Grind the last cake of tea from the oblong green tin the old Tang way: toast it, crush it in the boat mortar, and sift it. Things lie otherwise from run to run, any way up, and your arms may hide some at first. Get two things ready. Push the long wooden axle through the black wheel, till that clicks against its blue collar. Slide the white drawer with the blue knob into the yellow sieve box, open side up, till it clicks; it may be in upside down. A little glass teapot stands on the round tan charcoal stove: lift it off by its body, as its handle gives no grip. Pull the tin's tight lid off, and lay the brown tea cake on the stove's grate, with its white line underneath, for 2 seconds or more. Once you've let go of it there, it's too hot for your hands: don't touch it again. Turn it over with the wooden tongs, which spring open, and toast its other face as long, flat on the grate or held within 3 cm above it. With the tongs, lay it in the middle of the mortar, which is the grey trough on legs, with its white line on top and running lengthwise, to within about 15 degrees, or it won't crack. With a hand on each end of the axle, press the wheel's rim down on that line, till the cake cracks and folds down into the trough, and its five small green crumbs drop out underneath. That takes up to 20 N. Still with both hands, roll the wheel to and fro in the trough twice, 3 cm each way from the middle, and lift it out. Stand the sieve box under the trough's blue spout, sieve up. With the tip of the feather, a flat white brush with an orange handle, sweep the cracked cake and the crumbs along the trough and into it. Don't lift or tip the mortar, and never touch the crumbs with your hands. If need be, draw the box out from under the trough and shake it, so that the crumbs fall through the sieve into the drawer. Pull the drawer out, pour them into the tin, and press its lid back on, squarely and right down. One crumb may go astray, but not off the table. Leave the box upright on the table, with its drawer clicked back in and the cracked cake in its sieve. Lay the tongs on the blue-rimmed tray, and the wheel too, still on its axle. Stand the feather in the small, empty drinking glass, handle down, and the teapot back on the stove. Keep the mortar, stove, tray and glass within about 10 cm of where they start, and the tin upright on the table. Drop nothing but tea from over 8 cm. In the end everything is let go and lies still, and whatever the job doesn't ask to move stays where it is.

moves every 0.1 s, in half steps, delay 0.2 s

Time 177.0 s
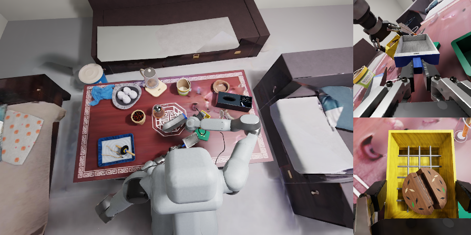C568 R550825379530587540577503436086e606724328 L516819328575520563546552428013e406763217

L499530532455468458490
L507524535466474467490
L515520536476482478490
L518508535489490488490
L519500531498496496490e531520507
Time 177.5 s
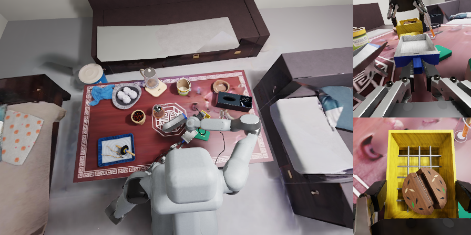C568 R550825379530587540577503436086e606724328 L516826338565521573574506433013e417770214

L511500516
L503500507
L496502502
hold
hold
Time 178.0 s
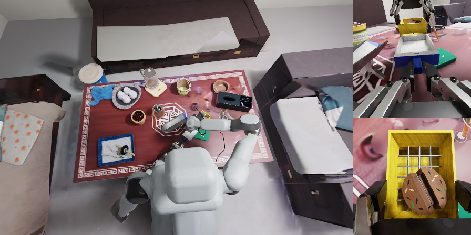C568 R550825379530587540577503436086e606724328 L519827342563522574576501435013e422774216

hold
L504502505
L511504509
L514502511500498500490
L513502510
L511500509
L510500511
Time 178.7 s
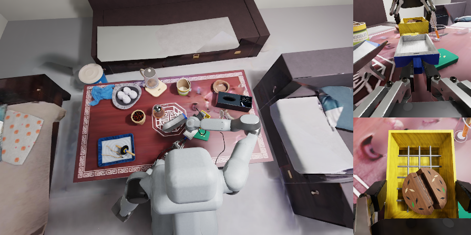C568 R550825379530587540577503436086e606724328 L520827344563522575577501436013e424775217

L510500511
L508500510
L504500505
hold
hold
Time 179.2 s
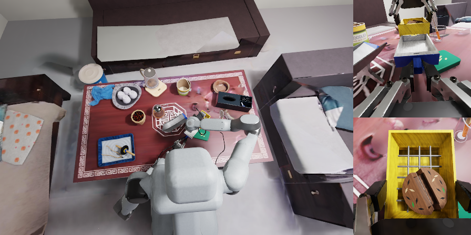C568 R550825379530587540577503436086e606724328 L522827346562522575577501436013e426776218

hold
L513502513
L522502525
L538502545
L548500556
L553500562
L552500563
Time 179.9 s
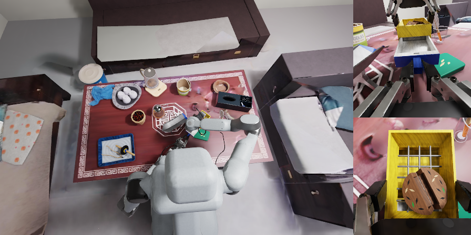C568 R550825379530587540577503436086e606724328 L528828352562522575577501436013e430780223

L544500554
L536500544
L526502530e503508544
L522500525e494506543
L516502519
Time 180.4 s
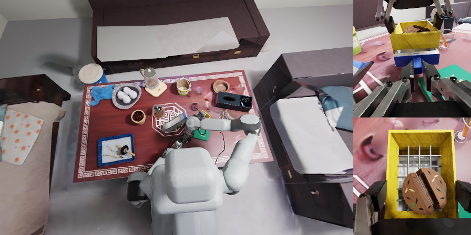C568 R550825379530587540577503436086e606724328 L538827365562522575577501436013e440785234

L514500518
L508502510
L502502504e494500513
R495500497 Le492500509
R495500497
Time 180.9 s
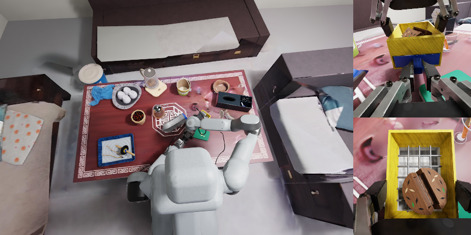C568 R551824380531586540576503436086e607724328 L542827369563522575577501436013e440786240

R493500496
R493500496
R493500496
R493500496
R493500496 L495502497
R493500496 L493502493
R493500496 L493500493500500500524
R497500498 L496502495500498500524e480496509
Re493486507 L497500498500498500521e479496515
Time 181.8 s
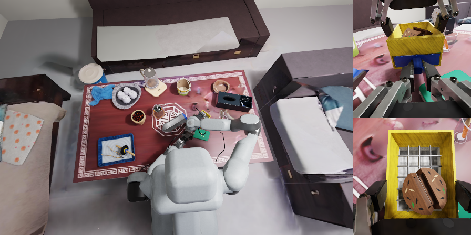C568 R550824379530587540577503436086e606724328 L541827369563522575577501436014e438786241

Re494482510 L502498497501502498506
R501498506 L491492487
R502498504 L482492477
L464488456
R502500504 L453482443
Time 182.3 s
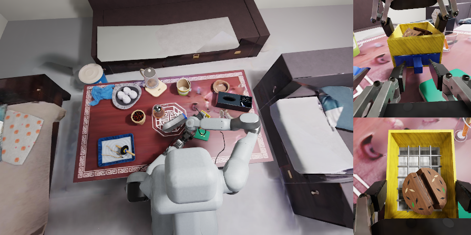C568 R549825379530587539577503436086e606722329 L540827367562521575577501436036e434785242

R502506515500496500490 L459486453
R502514527501492498490e495494504 L473488467
R506530555501482498490e496502502 L488490485
R505542579501472498490 L494496494
R511554599502468497490 L498496499
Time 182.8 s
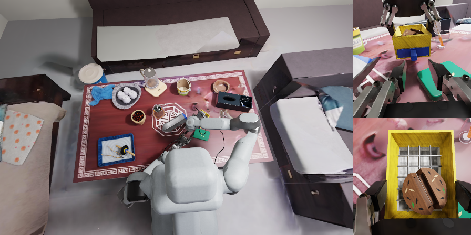C568 R548827382527587541580503441086e605722330 L532825358563521575577501436036e426781234

R513564605502464497490 L498498499
R514560579502476497490e489534495 L496498500
R519554549502488497490e490536494
R507544519
R507532507
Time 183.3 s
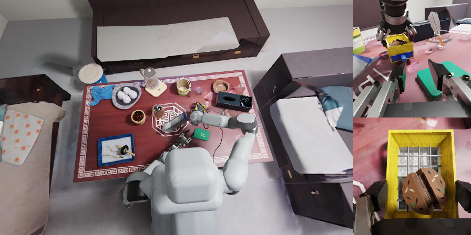C568 R548839402516586548593502464086e603726330 L532825357563521575577501436036e426781233

R508516503
R506508501
R506504501
R506504501
R506504501
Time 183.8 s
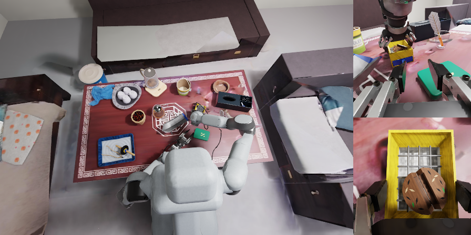C568 R548844404515586548594502466086e601729329 L532824357563521575577501436036e426781233

R506504501
R504504500
R504502500
R503502499
hold
R503502499
R503502499
R503502499
R504502498498500499516 L490496505499496502540
R504500498498500499516 L479490511499490502540
R503500499500500500514 L452478524497480501540
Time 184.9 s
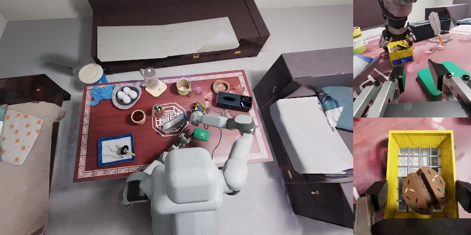C568 R548844404516586549594502466086e601729329 L531824357562521575577501436041e426781232

R498498499499500502506 L432468533496472500536
R494484491 L410462545494466501524
R489470484 L400464551494462501513
R485448472502492501500 L393470554494460501500e531504470
R485434460503484502500 L393480554496460500500e541508476
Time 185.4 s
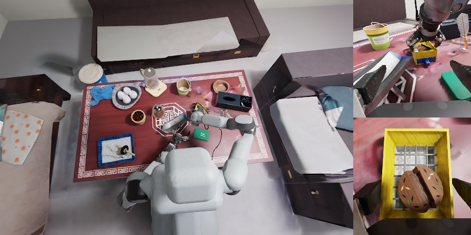C568 R549844403516586548594501465100e603728328 L514819366543525587590500455099e426780228

R496442443505464503500 L390490556496458500500
R504456434504446505500e602460434 L387498557494458501500
R515472422502438504500e610462415 L390500556494460501500
R513476423504436505500 L389500558494460501500
R512484420504436505500 L395500555494462501500
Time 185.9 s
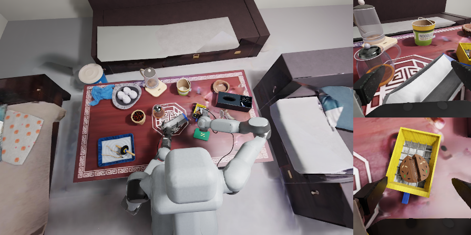C568 R550831391500584554600503495100e619719320 L484816379509530595600499490100e435782225

R517488423504438505500 L404500551494466501500e514514549
R522494424505438503500 L433500539496476500500e494508548
R524498428505438503500e551478414 L460498527499486502500
R523506429505438503500e538488427 L487502513
R529514435505440503500 L499504506
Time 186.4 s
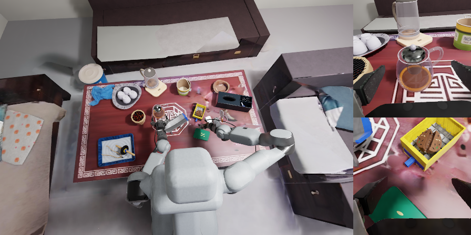C568 R554829371465581548585506552100e638710300 L461816389482534593598500519100e439785233

R528524437505440503500 Le471496517
R531528444506442501500 Le465494518
R526526455506450501500 L502498504
R523526463504456500500e497514505 L506500501
R513518475503470499500e498514503
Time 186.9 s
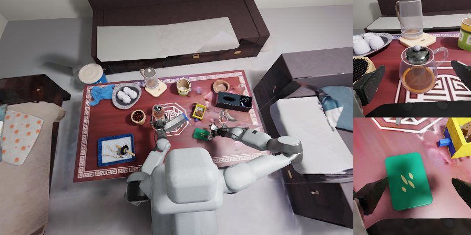C568 R559833354443578527548505588100e643708290 L459816390480534592598500521100e436785236

R510512487502484501500 Le481496512
R500502496502492501500 Le481496512
L502498504
R497498501 L503498502
R496496502
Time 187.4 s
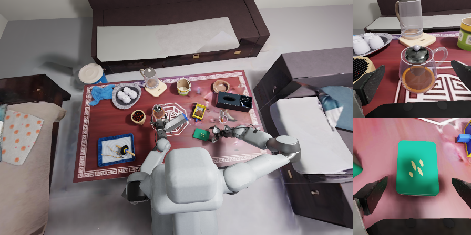C568 R563837348438577515525502597100e642710291 L459816390480534592598500521100e433784237

R496496502
R496496502
R496496502
R496496502
R498498503
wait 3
R488510504 L499508513
R477522507 L496516526
R467536503 L493526545
R467542503 L489534559
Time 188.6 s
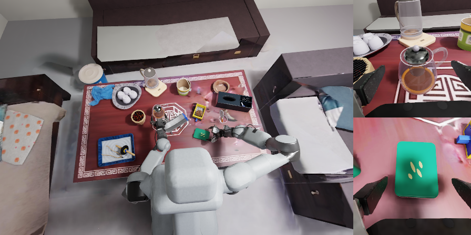C568 R561838349438577515526502597100e641711293 L459817392481534592598501520100e433784239

R470540503 L487534558e499502558
R475536503 L489530552e494500555
R482530503 L491526544
R485526502 L492524540
R494516501e496516500 L497520531
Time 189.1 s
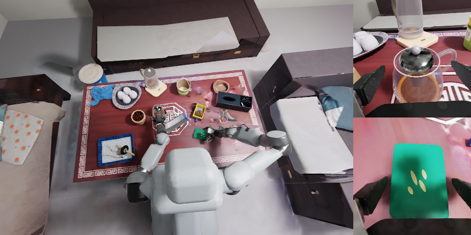C568 R553847350438577515525502597100e636717301 L457824404481534592598500520100e434785250

R499506497e501510494 L497516527
R504502498 L499510513e493496519
R502502497 L500504504e489496510
R500502496
R500504496
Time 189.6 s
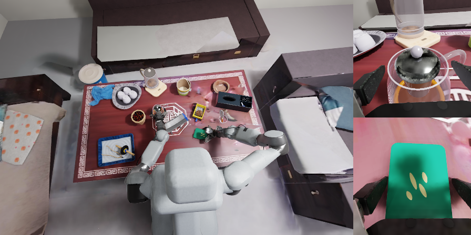C568 R552849351438577515525502597100e635719302 L456828410481534592598500520100e435785257

R500502496
R500502496
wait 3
R501502498499500502460 L500500500500500500460
R501500498499500502460 L500500500500500500460
R502500501500500500460 L500500500500500500460
R502500501500500500460 L502500501500500500460
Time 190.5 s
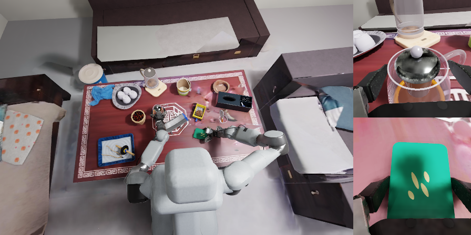C568 R552849350437577514525502597091e635719302 L456828410481534592598500520086e434785257

R502500501500500500460 L502500501500500500460
R500500500500500500460 L500500500500500500460
R502486501 L500484500
R502472501 L500468500
R498436499502492501490 L497424498
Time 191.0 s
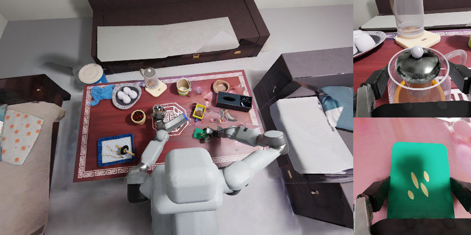C568 R552849350437577514525503597088e635719301 L456828410481534592598501520081e434784257

R495408492502482501490 L493386500
R494402472502468501490 L479364499506498499490
R489410450502458501490 L471364494506498499490
R489446415502454501490e518488464 L440394479506498499490
R487476393502454501490e515502465 L416422471506498499490
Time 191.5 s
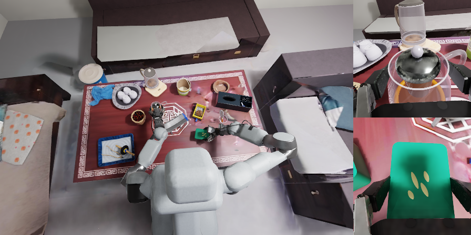C568 R553832345436577503508503600088e640711295 L453810408480536591598502521081e429783254

R486496371499456502490 L387462458503496499490
R484496370499454502490 L377478451
R488498391499464502490 L371488450503496502490
R488498417499472502490 L371490450503496502490e455464425
R494498456497486501490 L419514468e485482448
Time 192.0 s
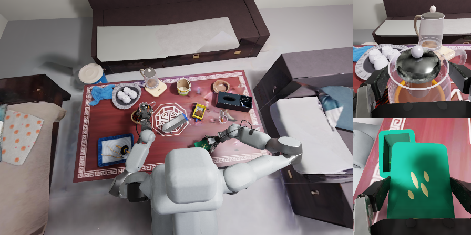C568 R552828320440577480471502596088e643709289 L433799400479536591598500522081e416777244

R496498483e503508492 L457538482
Re503508492 L490530496
L497510498
hold
hold
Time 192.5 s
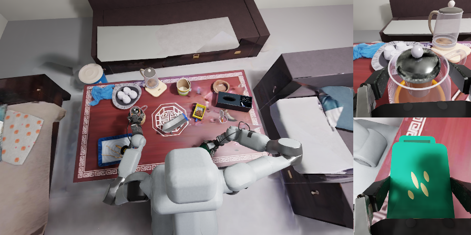C568 R550828310442577472460503592088e643710288 L415804394477534591597500524081e410773234

R490500496 L500502500500498500520
R479500492 L500502500500498500520
R461500483502498501490 L501500498500500500518
R452500479 L501498498500500500507
R446498473 L503492488
